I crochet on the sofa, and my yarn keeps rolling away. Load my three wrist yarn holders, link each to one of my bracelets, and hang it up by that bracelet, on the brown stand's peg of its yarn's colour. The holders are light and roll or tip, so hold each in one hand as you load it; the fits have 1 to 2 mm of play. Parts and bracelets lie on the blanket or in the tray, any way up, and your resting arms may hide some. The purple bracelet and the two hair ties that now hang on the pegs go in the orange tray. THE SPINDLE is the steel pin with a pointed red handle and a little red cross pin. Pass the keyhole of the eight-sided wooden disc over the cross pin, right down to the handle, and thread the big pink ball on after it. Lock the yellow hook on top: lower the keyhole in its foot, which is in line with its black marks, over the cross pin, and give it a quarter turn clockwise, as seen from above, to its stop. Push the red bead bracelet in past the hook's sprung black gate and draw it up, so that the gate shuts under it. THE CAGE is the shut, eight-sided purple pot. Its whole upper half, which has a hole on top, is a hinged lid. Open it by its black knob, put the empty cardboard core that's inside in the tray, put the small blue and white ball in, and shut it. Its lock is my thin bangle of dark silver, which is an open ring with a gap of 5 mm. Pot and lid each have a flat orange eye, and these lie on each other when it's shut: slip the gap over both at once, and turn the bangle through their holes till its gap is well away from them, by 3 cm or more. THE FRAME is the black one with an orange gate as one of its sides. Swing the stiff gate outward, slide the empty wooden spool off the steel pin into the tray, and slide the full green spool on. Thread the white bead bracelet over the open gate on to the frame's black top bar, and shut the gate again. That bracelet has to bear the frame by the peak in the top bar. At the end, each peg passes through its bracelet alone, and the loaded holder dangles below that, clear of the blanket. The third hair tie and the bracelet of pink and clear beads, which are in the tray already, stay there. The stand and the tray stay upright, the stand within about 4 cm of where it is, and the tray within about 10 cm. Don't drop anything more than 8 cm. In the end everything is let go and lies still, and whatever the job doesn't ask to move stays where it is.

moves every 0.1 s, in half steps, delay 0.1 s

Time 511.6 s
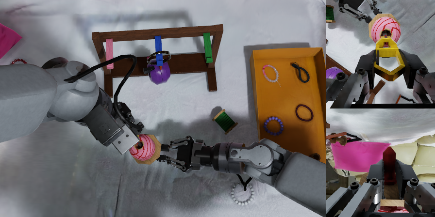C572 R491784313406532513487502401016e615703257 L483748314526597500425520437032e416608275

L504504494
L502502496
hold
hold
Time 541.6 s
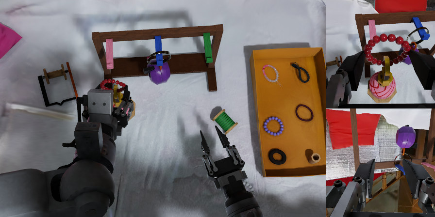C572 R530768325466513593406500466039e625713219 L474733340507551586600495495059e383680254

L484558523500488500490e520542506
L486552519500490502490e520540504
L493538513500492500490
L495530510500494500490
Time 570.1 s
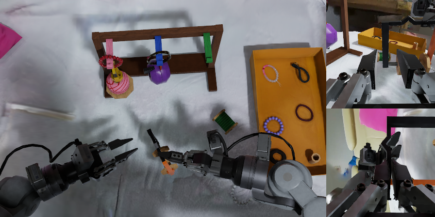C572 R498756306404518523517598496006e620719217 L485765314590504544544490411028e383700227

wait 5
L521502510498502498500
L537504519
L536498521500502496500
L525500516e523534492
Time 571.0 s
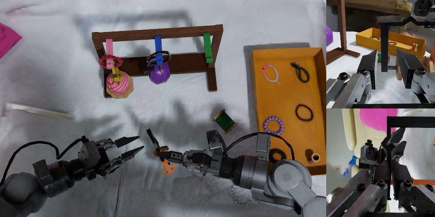C572 R498756306404518522517598496006e620719217 L490766316591503542542489410028e385703228

L521502514e521534486
L519500514
L513500509500502498500
L511500509
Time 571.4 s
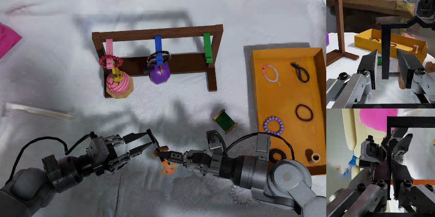C572 R498756306404518522517598496006e620719217 L494766318591503542542488410028e388708227

L509500511e513520489
L513498507e513520485
L511498507
L511498507
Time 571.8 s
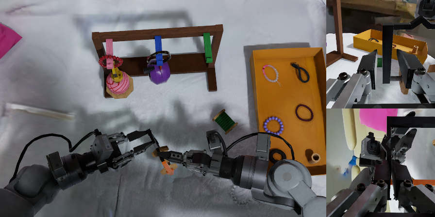C572 R498756306404518522517598496006e620719217 L497767319591502541541488410028e391711226

L508498505
L502498504e507508491
Le505508488
hold
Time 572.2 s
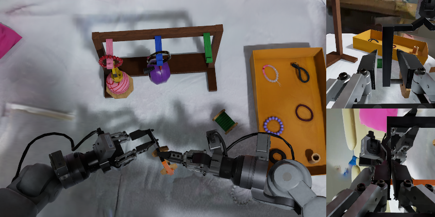C572 R498756306404518522517598496006e620719217 L498766320591502541541488409028e392712225

hold
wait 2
L500498500500498502500
L500498500500498502471
L500494498502500500471
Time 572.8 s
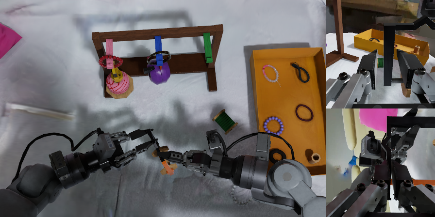C572 R498756306404518522517598496006e620719217 L498767320591503542542488410023e392713225

L500496500502500500481
L500496500500500500489
L500498500500500500489
L500498500500500500489
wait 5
R502500500500500500518
R502500500500500500518
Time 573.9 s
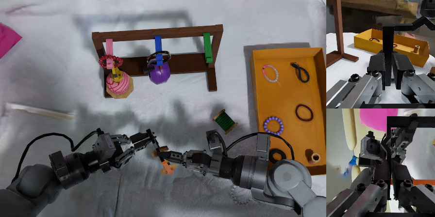C572 R498756306404518522517598496006e620719217 L498766320591503542542489410012e392713224

R502500500500500500515
R502500500500500500505
hold
hold
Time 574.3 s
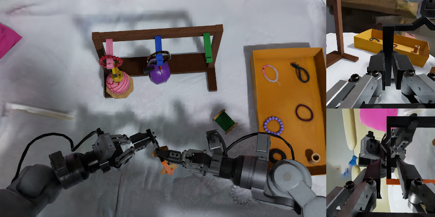C572 R498756306404518522517598496022e621718217 L498766320591503542542489410012e392712224

hold
R533496493
R565490485
R581490487506500499500e561440491
R575490488510500499500e558436499
R546506502523498494500 Le509512487
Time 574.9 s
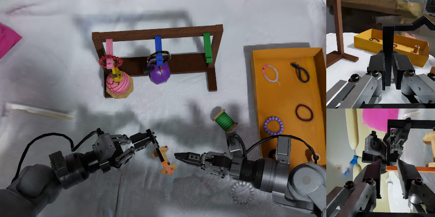C572 R509754304404516523516599497022e627712215 L498766320591503542542489410012e392712224

R519514514533498493500 Le509514485
R506516523537498495500 L500496504500496502490
R510518527537500495500e501494530 L499492510498490504490
R510518527537500495500e501492532 L501486514496486506490
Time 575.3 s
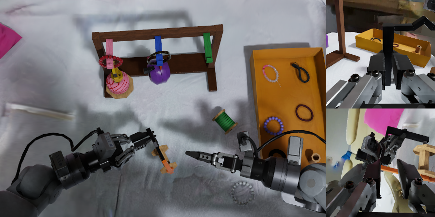C572 R515755307404514526520595523022e630708216 L497766321590505544545489411012e392713222

R512522523537498493500 L503484512495484508490
R510522523535498493500 L502476518495478512490
R510518527535500493500 L504472524493474513490
R510516527537500493500 L508464525491472511490e496496476
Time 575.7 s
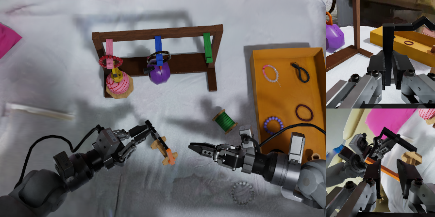C572 R517758312405511528524585548022e629709221 L496764326581514557559489420012e389711219

R510518525537498495500 L508464525491472511490e502504478
R510520527537498495500 L506466525493472511490
R512522529537500493500 L508464525493472511490
R512520527537500493500 L508466525493472513490
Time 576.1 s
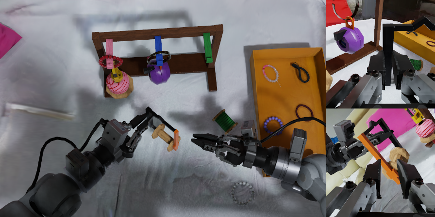C572 R519760318405506529526567569022e626712224 L495759332564526572576490436012e390711216

R510518527537500493500 L508464527493472513490
R510518527535500495500e471524514 L506462529495472512490
R510518525533500495500e471524514 L506462529495474510490
R512516525531500495500 L504470524495476510490
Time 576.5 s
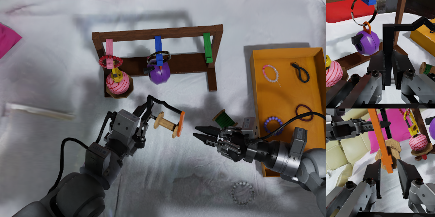C572 R521762322405503530527548584022e622715227 L495755337546536581588495452012e394716217

R510514521526500496500 L504472524495478510490e553546517
R508510519520500498500 L504478518495484508490
R505512514514500497500 L503480516498488504490
R503506510508502497500 L499490510500494502490
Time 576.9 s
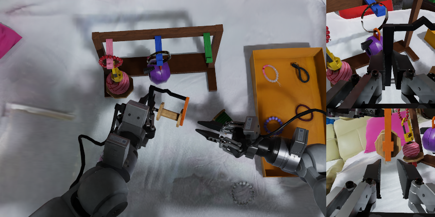C572 R522765325404499529528530591022e617718231 L496751341531542585594500466012e404725220

R502502504 L502496504
hold
hold
hold
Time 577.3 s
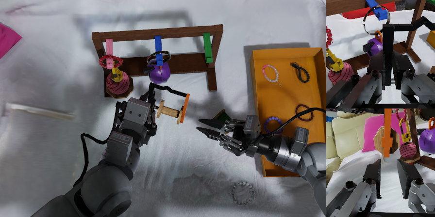C572 R523765327405500530529526592022e616718231 L496750343528543586595500469012e406726221

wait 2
R482500504
R467500509
R459496509
R467496507
R477498506
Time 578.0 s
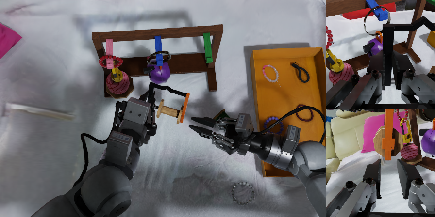C572 R518765328405500531529526592022e615719232 L496750343528543586595500469012e406726221

R482500504
R484500505
R484500505
R484500505
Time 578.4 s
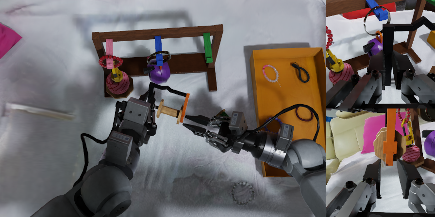C572 R514765329405500530529526592022e613720234 L496750343528543586595500469012e406726221

R484500505
R488500503
R494502501500498500494
R498502502500498500494
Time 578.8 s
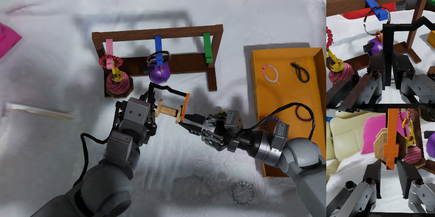C572 R512765330405499530529526592022e612720234 L496750343528543586595500469012e406726221

R498502502500500500488
R498500500500500500490
R498500500500500500491
R498500498500498500494
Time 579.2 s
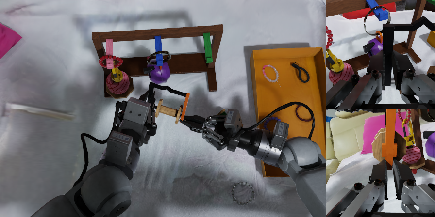C572 R512765330405500530529526592010e611720235 L496750343528543586595500469012e406726221

R498502498500498500494
R498502498500500500495
R498502498500500500504
hold
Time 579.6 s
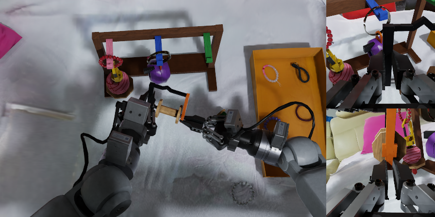C572 R512765330405499530529526592009e612720235 L496750343528543586595500469012e406726221

hold
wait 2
R525498492497496488500
R552494484492492475500
R566482483492490471500 L498496502
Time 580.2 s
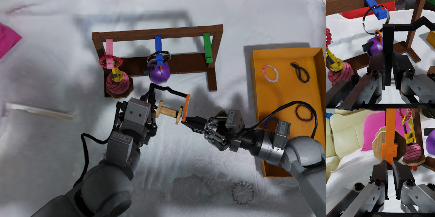C572 R515765329404505528529526592010e615718234 L496750342528543586595500468012e406726221

R563474487492492471500 L496496502
R559466491493492469500 L496496502
R555460493493492469500 L496498502
R548450498492492471500 L496498502
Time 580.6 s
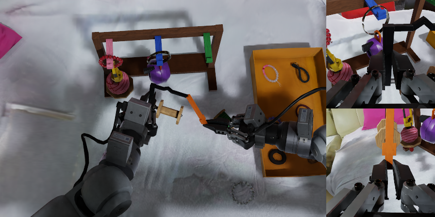C572 R527761326406528521529527592010e628706233 L496750342529543586595500468012e406726221

R544446502492490471500 L496498502
R538440505494490471500 L496500502
R533434509494492471500e518456520 L496500502
R525430512494492471500 L496502502
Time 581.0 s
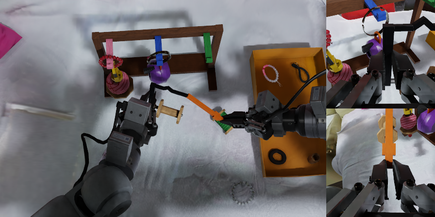C572 R536752326413548513529527592010e635694236 L496749343529543586595500468012e406726221

R519426516494492471500 L496502502
R509450513497494484500 L494502501
R499476508 L494504499
R498500500500500500516 L498506498
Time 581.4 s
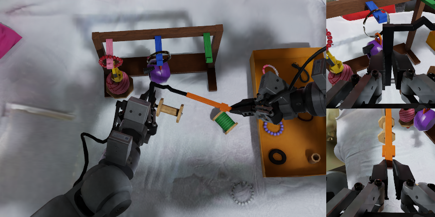C572 R539741328421561507529526592010e636688241 L496749343529542586595500469012e406726221

R500500500500500500516 L498506498
R500500500500500500513 L498504498
L498504498
L500504498
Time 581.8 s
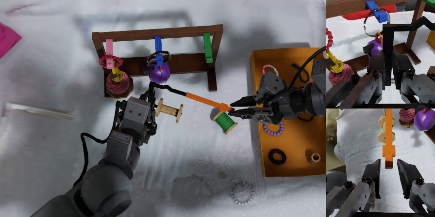C572 R539741328421561507529526592024e636688241 L496749343528542586595500469012e406726221

L500504498
L500504498
L500504498
L500504498
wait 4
R512490499
R524480498
R536468499
R540462499
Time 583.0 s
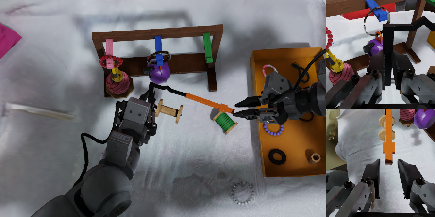C572 R543739327422562507528526592025e638687240 L496750343528543586595500469012e406726221

R536472499497504506537
R530482499493508513537
R506518497484512521527e503502488
R486544497480516524509e495518494
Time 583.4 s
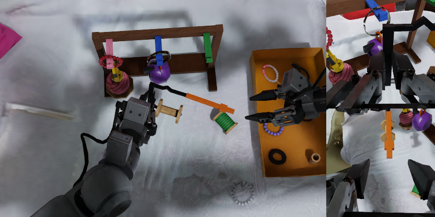C572 R548734327417556507529531590056e640685237 L496750343528543586595500469012e406726221

R479564490478516526500
R479562490478516526500
R483562492478516526500
R482558494480516528500
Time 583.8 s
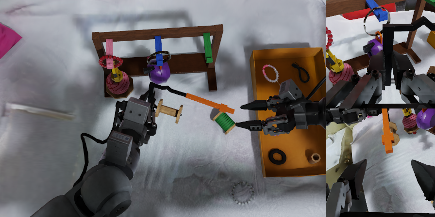C572 R543744325409540509530550581061e637691235 L496750343528543586595500469012e406726221

R480558494478518528500
R478556496478518526500
R470548499480516526500
R463544505480516528500
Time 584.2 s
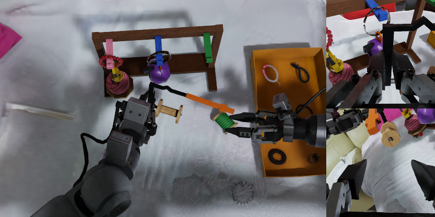C572 R538754324404523515527567569061e632701233 L496750343528543586595500469012e406726221

R457532508480516526500
R455526510480516524500
R459514513482514523500
R461512513484512521500
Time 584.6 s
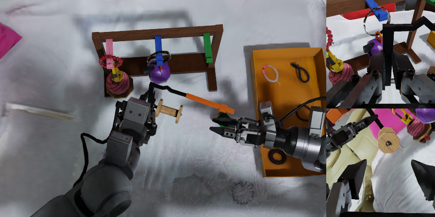C572 R529760326403507524520580556061e625710232 L496750343528543586595500469012e406726221

R471506512489510515500
R477506508491508511500
R491502507493504507500
R498502504
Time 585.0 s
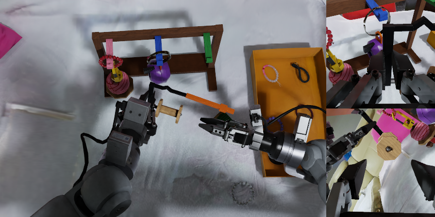C572 R523761327404499529514586549061e620715231 L496750343528543586595500469012e406726221

R504500504
R502498504
hold
hold
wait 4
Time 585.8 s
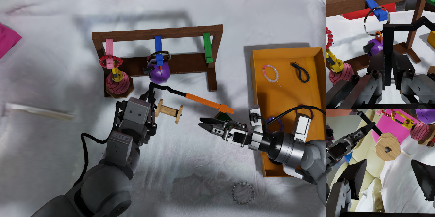C572 R523761328404499529513587548061e619716232 L496750343528543586595500469012e406726221

hold
R479500506500502498500
R461498513
R457494508
R467496509
R473500508
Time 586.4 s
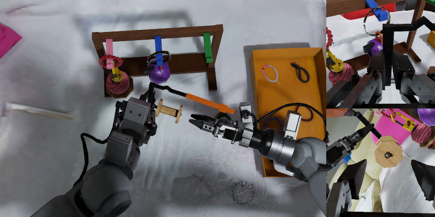C572 R517761330405499530514587548061e616717233 L496750343528543586595500469012e406726221

R475500506500502498500
R480502504
R482500500
R484500503
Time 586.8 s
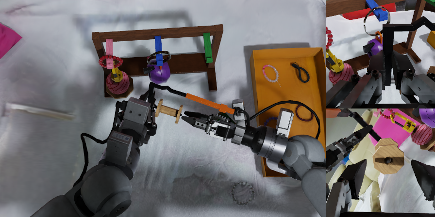C572 R513761331405500531516587548061e615719234 L496750343528543586595500469012e406726221

R486502503
R484502503
R488504503
R492502501500500500494
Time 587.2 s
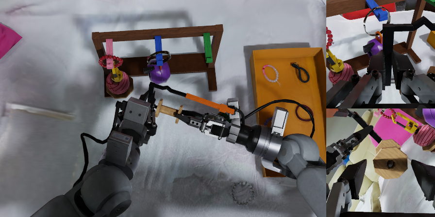C572 R510760332405499531515587548061e613719235 L496750343528543586595500469012e406726221

R498504500500500498494
R500504498500500498488
R500502498500498500488
R498502498500498500488
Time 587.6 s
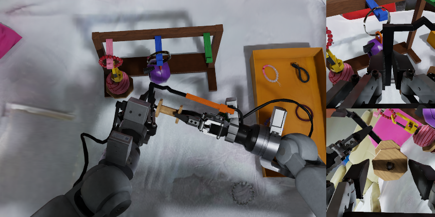C572 R509760333405499531515587548052e613720235 L496750343528543586595500469012e406726221

R500504498500500498488
R498504496500500498488
R498502496500500500488
R498502496500500500494
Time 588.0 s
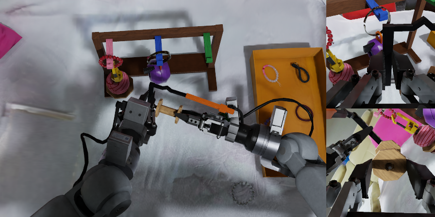C572 R510760333405500531515587548045e613719235 L496750343528543586595500469012e406726221

R498504496500500500494
R498502496500500500494
R498502498500500500504
R498502498
R498502496
R498502496
R498502498
R498502498
R498502498
R498502498
R498502498
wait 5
R521502490
R544502484
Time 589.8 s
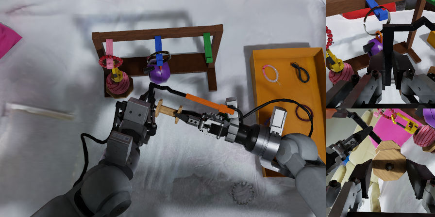C572 R510760332405499531515586548045e613719235 L496750343528543586595500469012e406726221

R566502480
R572500480
R578502481499500494500
R582504485499500488500
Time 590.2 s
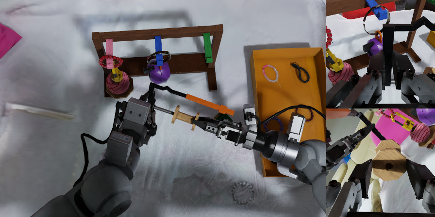C572 R522761328405500531515587548045e619716231 L496750343528543586595500469012e406726221

R581510495498498474500
R576510502497496466500
R573504510497496462500
R572506508497496462500
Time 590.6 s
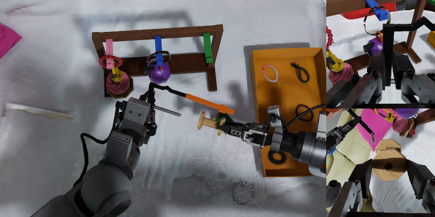C572 R538765327406520529532583545045e629707228 L496750343528543586595500469012e406726221

R572506506499496462500
R572508506499496460500
R572508506497496460500
R572506506497496462500
